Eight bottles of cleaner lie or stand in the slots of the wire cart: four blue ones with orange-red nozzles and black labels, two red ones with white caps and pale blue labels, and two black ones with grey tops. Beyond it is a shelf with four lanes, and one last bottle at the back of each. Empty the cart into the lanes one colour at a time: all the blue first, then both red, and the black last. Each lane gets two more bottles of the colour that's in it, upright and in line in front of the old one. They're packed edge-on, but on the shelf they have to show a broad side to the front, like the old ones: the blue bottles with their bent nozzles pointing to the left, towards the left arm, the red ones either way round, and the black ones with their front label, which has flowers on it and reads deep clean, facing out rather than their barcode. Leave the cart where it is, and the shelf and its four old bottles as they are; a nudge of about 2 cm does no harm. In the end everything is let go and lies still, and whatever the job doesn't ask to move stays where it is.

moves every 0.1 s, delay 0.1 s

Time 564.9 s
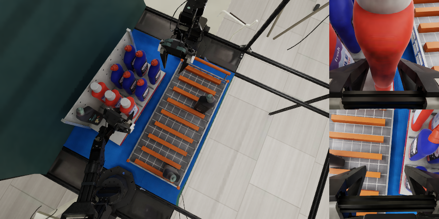C578 R512684332477581445408501540062 L461716296540548578588505452041

L497494503
L497494503
L497495503
L497495503
L497494504
L498494503
L497494504
L497494504
L498493504
L498494503
L498494503
L495499505501498498490
L492504506500497498490
L493503506500497498490
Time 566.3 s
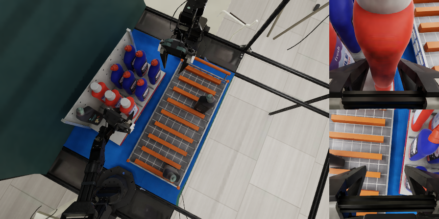C578 R512684332477581445408501540062 L461717296540548578588505452041

L493503505501498498490
L495504505
L495504504
L496503504
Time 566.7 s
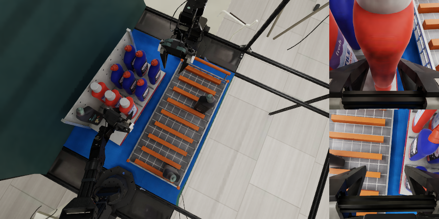C578 R512684332477581445408501540062 L459720297539548578588505453041

L496503504501498498490
L497503504
L498503501
L499502498
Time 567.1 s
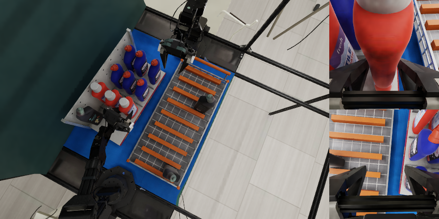C578 R512684332477581445408501540062 L459722298539547579589504454041

L499502498
L499502498
L500502499
L500502499
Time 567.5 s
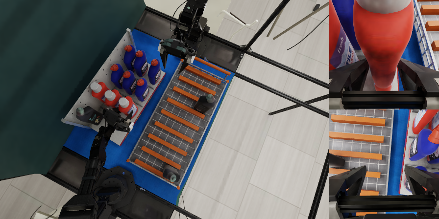C578 R512684332477581445408501540062 L459722298539546580589503455041

L499502499
L499502499
L499502498
L498502499
L499502499
L499502499
L499501499
L498502499
L499502499
L499502499499500500514
L499502499499500500514
L499501499500499500512
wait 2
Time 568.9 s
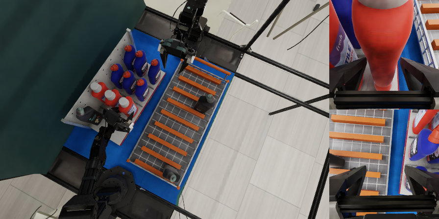C578 R512684332477581445408501540062 L458722297538547580589504455053

hold
hold
L494494490500501500500
L488489479
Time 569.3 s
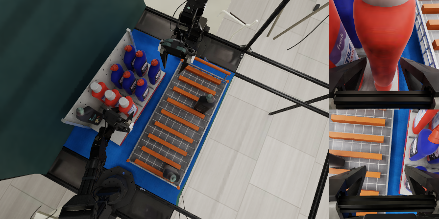C578 R512684332477581445408501540062 L458722297538547580590503456053

L484488469500504502500
L483492463500507504500
L487497466499507504500
L498496466499511504500
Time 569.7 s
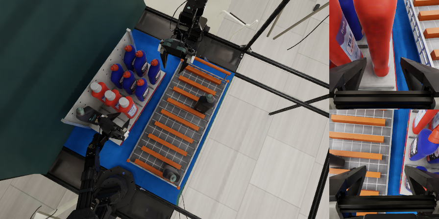C578 R512684332477581445408501540062 L454719286542548577586506450053

L508494465498517505500
L516490466498520505500
L520490468497521506500
L522487472498521506500
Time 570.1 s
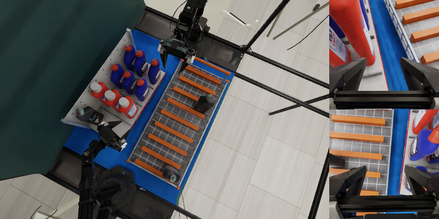C578 R512684332477581445408501540062 L458717274554552566574509433053

L524484475498521506500
L526482476498521505500
L526481477499522505500
L525480478499522505500
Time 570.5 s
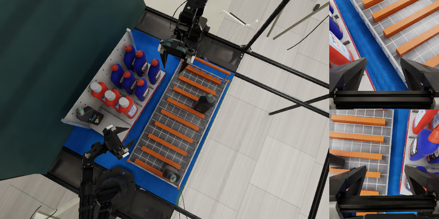C578 R512684332477581445408501540062 L467712264565558549553511416053

L525480477498521505500
L525480477498521505500
L525481476499521505500
L524480476499521505500
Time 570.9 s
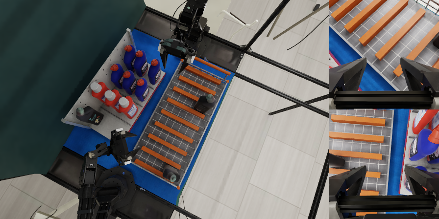C578 R512684332477581445408501540062 L476707254572563529528512405053

L524480476499521505500
L524480475498521505500
L524480475498521504500
L523482475498521504500
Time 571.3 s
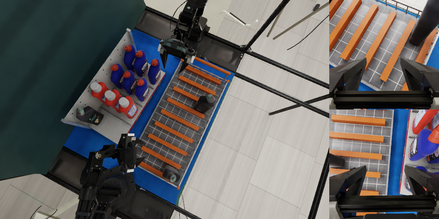C578 R512684332477581445408501540062 L485701244573568508501511401053

L523482475498521505500
L524484474498521505500
L524486474498521505500
L517491484499514503500
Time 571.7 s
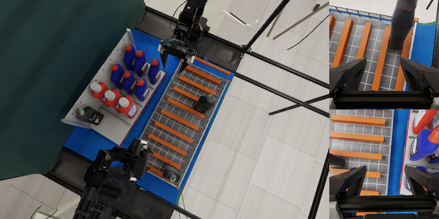C578 R512684332477581445408501540062 L493696233568572488474508404053

L516496487499510502500
L516500489499507502500
L518500488499508502500
L516500491499507501500
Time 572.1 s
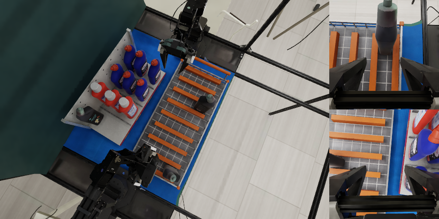C578 R512684332477581445408501540062 L498695226563574477460505408053

L511499496500504500500
L509501499
L509503500
L508505500500500500500
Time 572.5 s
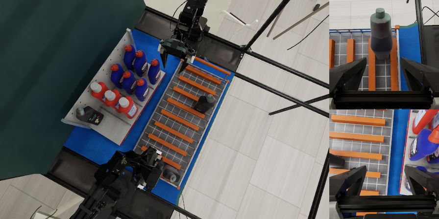C578 R512684332477581445408501540062 L501696223562574474455506411053

L507507499
L507508499
L507508499
L505507499
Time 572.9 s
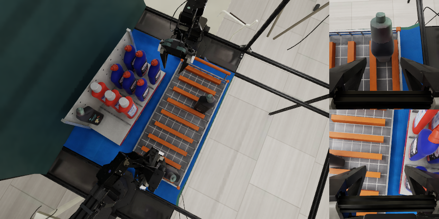C578 R512684332477581445408501540062 L503697223562574474455507411053

L504505500
L502504501
L502503501
L502502501
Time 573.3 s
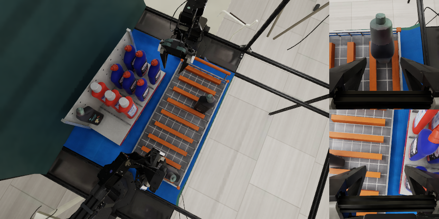C578 R512684332477581445408501540062 L504698222562574474455507411053

L502502501
L501502501
L502502500
L502502500
L502502501
L501502501
L501502501
L502502501
L501503501
L506509499497498501510
L511515497496497502510
L510512498497498501505
L510511497
L510512497
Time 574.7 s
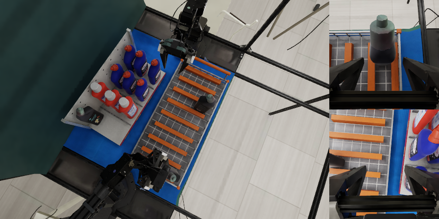C578 R512684332477581445408501540062 L506701221561575474456505410062

L510512496
L507508498
L506508498
L506508499498498501500
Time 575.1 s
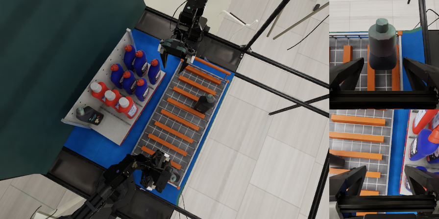C578 R512684332477581445408501540062 L508704220561574474456505410062

L507509498
L507509498
L507508498
L505506499
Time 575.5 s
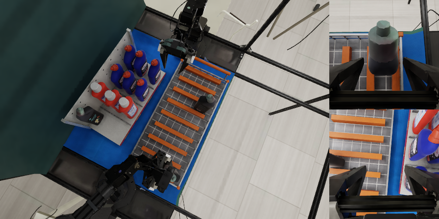C578 R512684332477581445408501540062 L510706220561575474457504410062

L503504499
L502503500
L502502500
L502502500
L502502500
L502502500
L502502500
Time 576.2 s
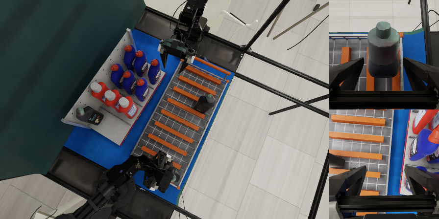C578 R512684332477581445408501540062 L511707219561575474457504410062

L502501500
hold
hold
hold
L501500500500499500460
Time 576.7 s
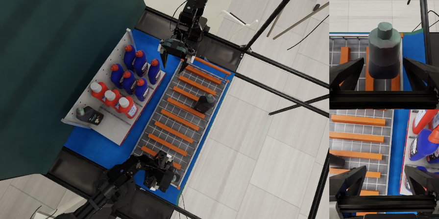C578 R512684332477581445408501540062 L511708219561575473457503410062

L500500501500499500460
L500500500500500500460
L500500500500500500460
L500500500500500500460
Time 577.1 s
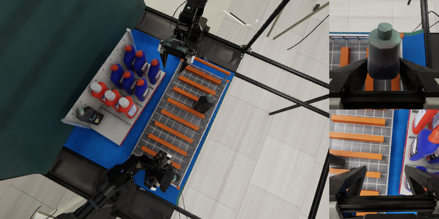C578 R512684332477581445408501540062 L511708219561575474458503409042

L500500500500500500460
R504503496500494500500 L500487500
R509506492500488499500 L500474501
R513510489500483498500 L497462505501498498490
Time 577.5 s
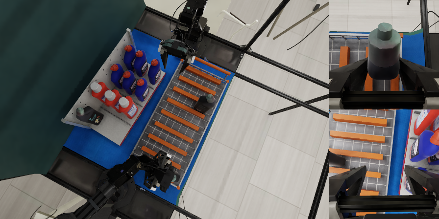C578 R513684331480580444406501535062 L511707219560575473458501409041

R515514488500481498500 L495453509502496497490
R511511492500487498500 L496463508503496496490
R511511493499488497500 L488470516503491496490
R512513492499485497500 L480474523503486497490
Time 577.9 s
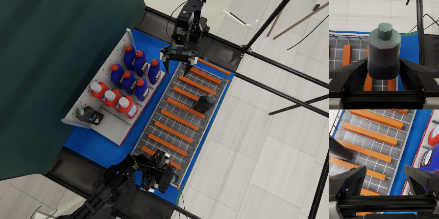C578 R517687327492580441401502515062 L509698220560576474461500408041

R510512494500488497500 L482477522503487497490
R510511494500488497500 L480478524504485496490
R511512493499486497500 L476481525503483497490
R510510494499489498500 L479483521503485497490
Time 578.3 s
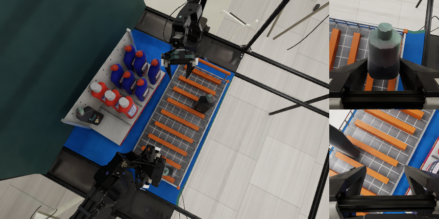C578 R520690324503580440400503498062 L502694228563576485476501403041

R510510495499490497500 L477486523503484497490
R511512494499487497500 L474488524502483498490
R509510496500490497500 L478490520501486498490
R509511496500490497500 L476492520501485498490
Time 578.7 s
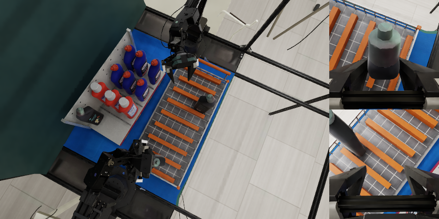C578 R523693322513579440402503483062 L493691236565576498495502400041

R512512495499487497500 L474491522502483498490
R510510496499490497500 L478492518502485498490
R510510497499489497500 L476493519502484498490
R511511496499487497500 L473493520502483499490
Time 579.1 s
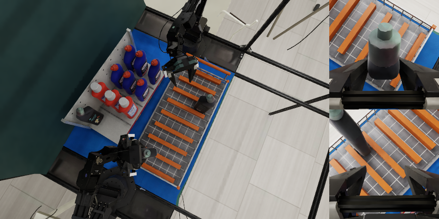C578 R526696320522578441405504469062 L485690243565575510513502401041

R509511497500490496500 L477494518502486499490
R510510497499490496500 L474494519502485499490
R510511496498488496500 L472494521502483499490
R509509497499490497500 L475494518502485499490
